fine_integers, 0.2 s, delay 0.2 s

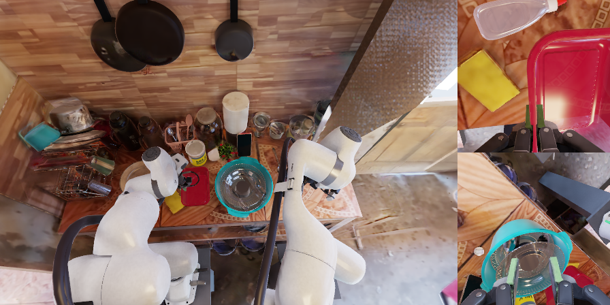R 228 -214 328, -11 30 -95, -72 63 28, 40. L 329 249 153, 0 -14 -99, 4 -99 14, 8. Camera -91 28 1210, 49 0 -87, -5 -100 -2
22834,-21380,32835,-12394,28138,5066,3976,32852,24918,15313,30028,522,-102,752

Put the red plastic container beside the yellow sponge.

24207,-19282,29977,-8452,29396,6505,4027,33396,25927,8737,29928,169,28,5
